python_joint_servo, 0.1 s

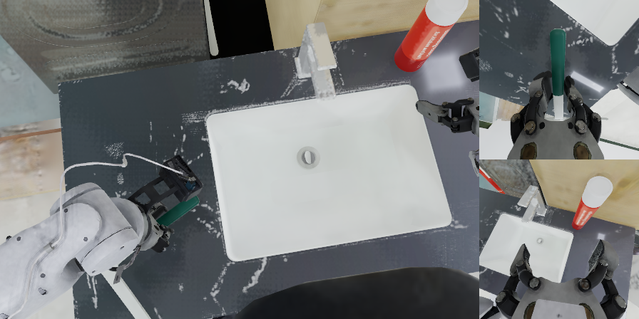R joints -87 -37 110 -126 -29 3 68, 451 -337 216, 78 23 -59, 30 -96 1, 120. L joints 26 -32 -18 -122 21 1 -73, 334 159 60, 13 -22 -97, -86 -51 0, 22. Camera 188 41 928, 27 -4 -96, -16 -99 0
right.servo_j([-1.510, -0.641, 1.928, -2.203, -0.502, 0.047, 1.183])
right.gripper.move(0.120)
left.servo_j([0.458, -0.565, -0.317, -2.126, 0.366, 0.013, -1.277])
left.gripper.move(0.022)

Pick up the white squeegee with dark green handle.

left.servo_j([0.446, -0.579, -0.300, -2.117, 0.375, -0.134, -1.273])
left.gripper.move(0.000)
